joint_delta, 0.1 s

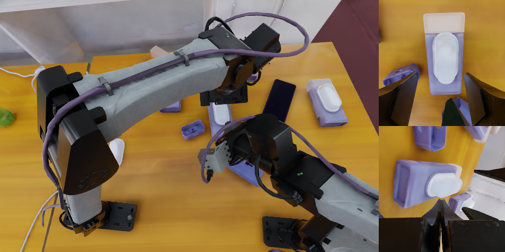R joints 42 68 24 7 -3 -83, 263 -71 91, 55 57 -61, 53 32 79, 0. L joints -48 121 107 -58 -22 -53, 334 -46 112, 47 4 -88, 13 -99 2, 67. Camera 54 -1 569, 39 8 -92, 8 -100 -5

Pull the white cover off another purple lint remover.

R498500498502506512500 L478548563462464462501
